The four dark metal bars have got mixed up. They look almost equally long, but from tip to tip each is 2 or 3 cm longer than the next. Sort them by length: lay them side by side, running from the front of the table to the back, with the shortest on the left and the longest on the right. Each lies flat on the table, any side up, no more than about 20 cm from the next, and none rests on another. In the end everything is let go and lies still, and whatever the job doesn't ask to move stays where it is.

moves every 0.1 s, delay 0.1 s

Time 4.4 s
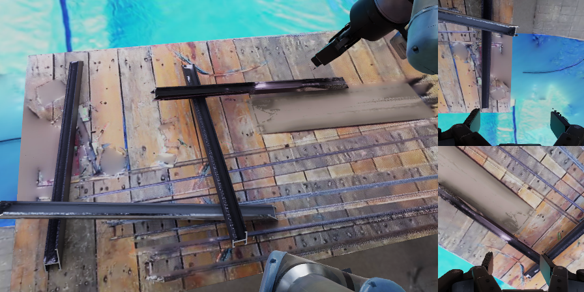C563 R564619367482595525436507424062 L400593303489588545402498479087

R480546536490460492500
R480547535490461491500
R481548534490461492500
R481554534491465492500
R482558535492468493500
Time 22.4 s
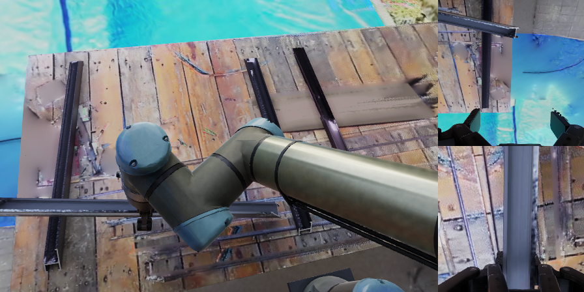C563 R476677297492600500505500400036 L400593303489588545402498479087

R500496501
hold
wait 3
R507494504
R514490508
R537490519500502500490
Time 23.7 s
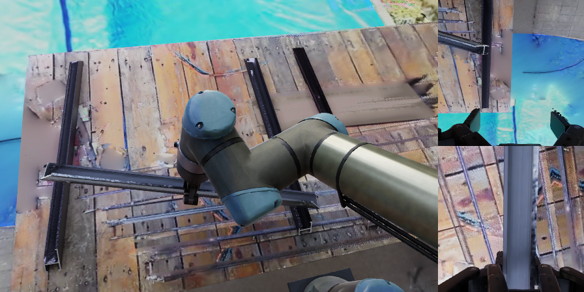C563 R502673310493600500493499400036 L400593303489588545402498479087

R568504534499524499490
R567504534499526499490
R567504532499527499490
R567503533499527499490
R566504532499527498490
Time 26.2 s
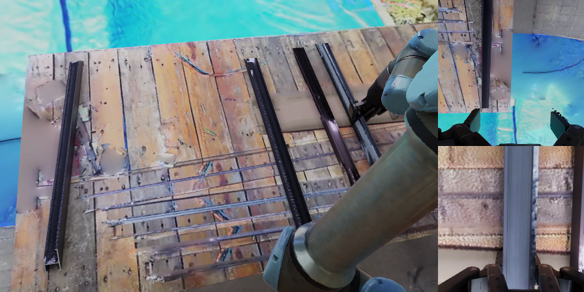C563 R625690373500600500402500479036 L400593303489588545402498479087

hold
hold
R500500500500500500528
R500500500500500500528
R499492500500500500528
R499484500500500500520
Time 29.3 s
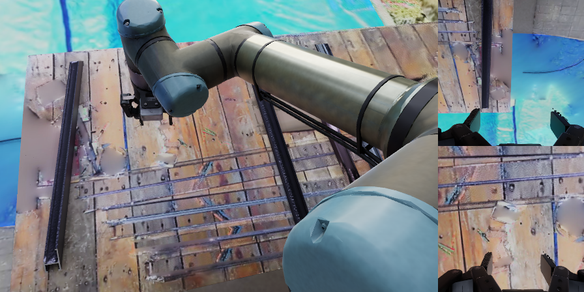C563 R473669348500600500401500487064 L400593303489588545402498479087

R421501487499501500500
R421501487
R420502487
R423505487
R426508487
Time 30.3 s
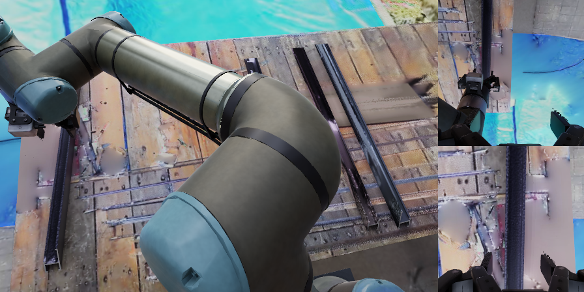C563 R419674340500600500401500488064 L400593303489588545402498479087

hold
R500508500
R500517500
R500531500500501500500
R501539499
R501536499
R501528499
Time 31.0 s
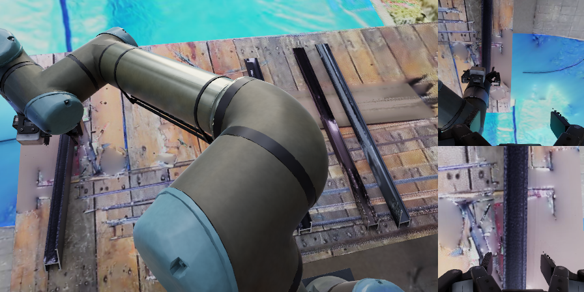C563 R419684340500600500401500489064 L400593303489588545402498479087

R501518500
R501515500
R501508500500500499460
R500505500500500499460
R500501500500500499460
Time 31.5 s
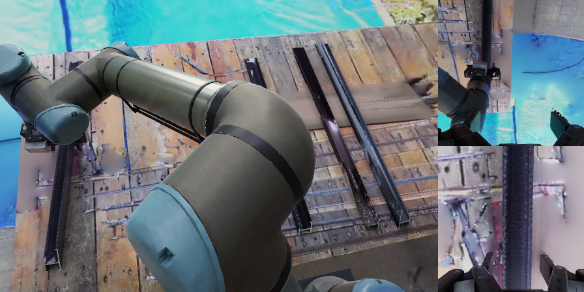C563 R419691340500600500401500489053 L400593303489588545402498479087

R500501499500500500460
R501497499500500500466
R500493500500500500466
R500483500500500500466
R499475501
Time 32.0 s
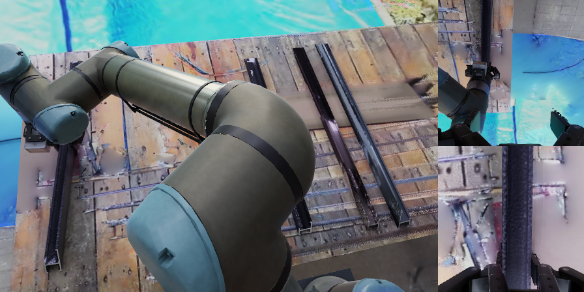C563 R419690339501600500401500489034 L400593303489588545402498479087

R500476500
R499483500
R500491500
R499495501
R500497500
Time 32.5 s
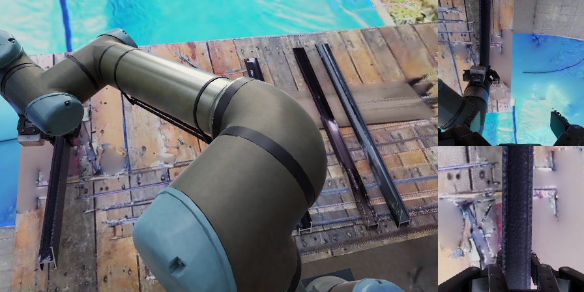C563 R419683339500600500401500489034 L400593303489588545402498479087

hold
hold
R507494501
R514489502
R537488506
R555491508
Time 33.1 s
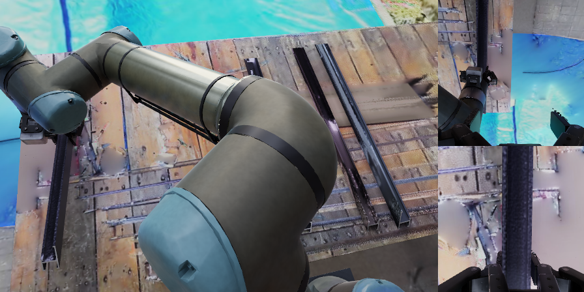C563 R422681340500600500401500489034 L400593303489588545402498479087

R571496511
R573497511
R575499512500499500490
R576499511
R576500511500497500490
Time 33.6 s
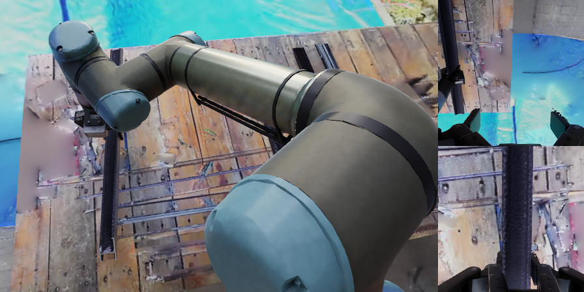C563 R453679344500600500401500489034 L400593303489588545402498479087

R576500511
R576500511500497500490
R575500511
R575500511500498500490
R576500512501498500490
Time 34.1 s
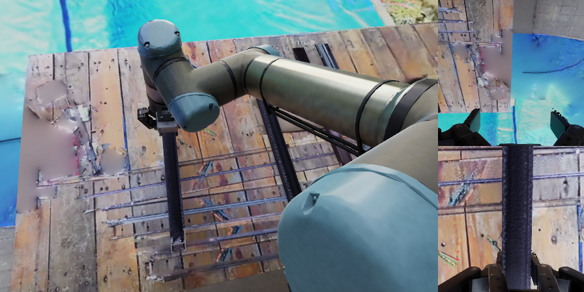C563 R487679349500600499401500485034 L400593303489588545402498479087

R576499512501497500490
R576500511
R576500511500498500490
R576501511
R576500511500498500490
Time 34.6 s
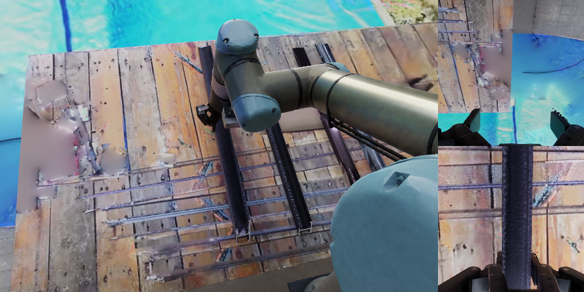C563 R521680354500600500402500482034 L400593303489588545402498479087

R576500511
R576500510500498500490
R575500511
R576502510
R575504511
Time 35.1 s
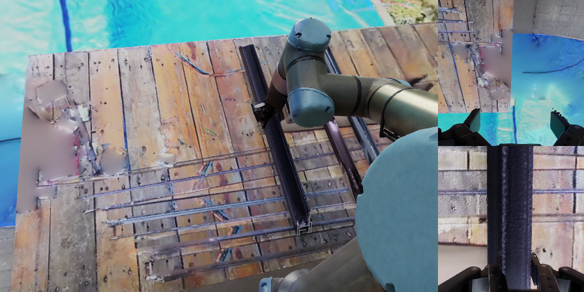C563 R556680360500600500402500480034 L400593303489588545402498479087

R564513509
R554520508
R532525504
R520523502
R505518500
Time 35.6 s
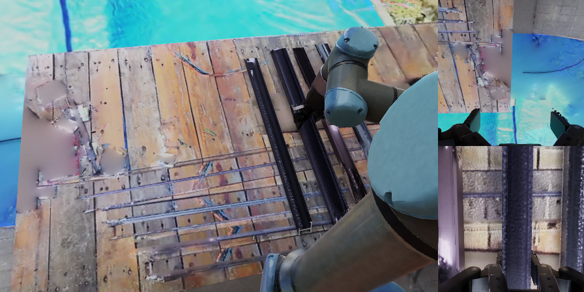C563 R580686363500600500402500480034 L400593303489588545402498479087

R503514500
R500507500
R500504500
hold
hold
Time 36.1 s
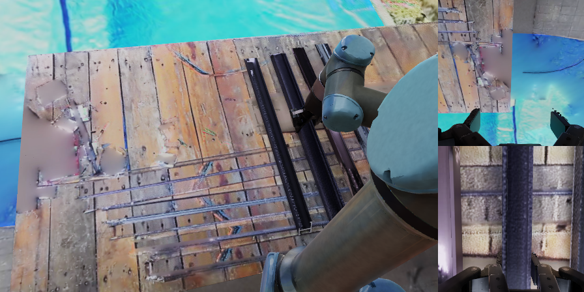C563 R581691363500600500402500480034 L400593303489588545402498479087

R500500500500499500530
R500500500500499500530
R500494500500499500530
R500487500500500500521
R501470500500500500509
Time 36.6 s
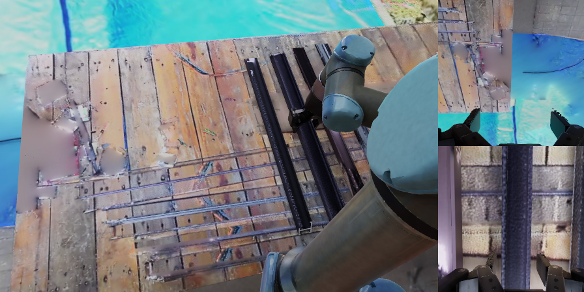C563 R581690363500600500402500479059 L400593303489588545402498479087

R501459500
R509444501500500500524
R516439501500500500524
R527440501500500500522
R531448500500500500510
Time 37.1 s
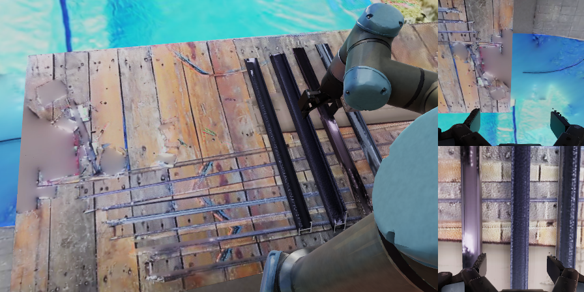C563 R585669363500600499402500479082 L400593303489588545402498479087

R527464500
R520474501
R509489500
R504494500
hold
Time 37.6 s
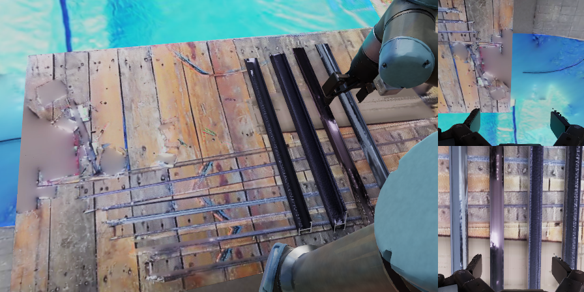C563 R594656364500600499402500479087 L400593303489588545402498479087

hold
hold
hold
hold
hold
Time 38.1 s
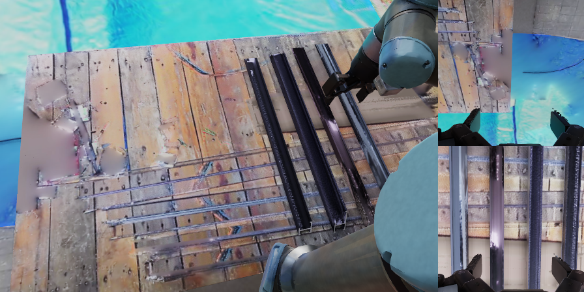C563 R594656363500600499402500479087 L400593303489588545402498479087

hold
hold
hold
hold
hold
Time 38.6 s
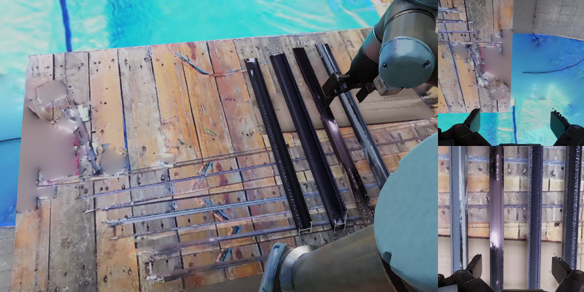C563 R594656363500600499402500479087 L400593303489588545402498479087

hold
hold
hold
hold
hold
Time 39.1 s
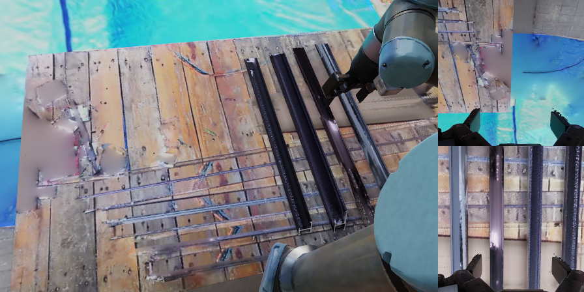C563 R594656363500600499402500479087 L400593303489588545402498479087

done
